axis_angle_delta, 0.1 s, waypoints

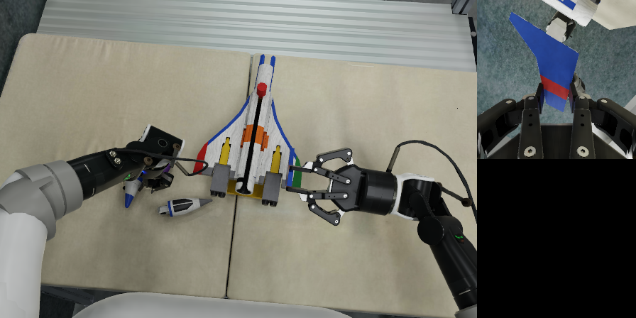R 384 -103 227, 9 100 0, -87 8 -49, 34. L 428 237 22, -7 44 -90, 24 88 41, 43. Camera 98 -28 962, 39 3 -92, 8 -100 0

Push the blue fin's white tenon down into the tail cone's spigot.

right position: 0.0 0.0 0.1; rotation: 0.61 0.78 -0.12 0.1; gripper: 0.0
left position: 0.0 0.0 0.0; rotation: -0.72 0.48 -0.49 0.4; gripper: 4.2
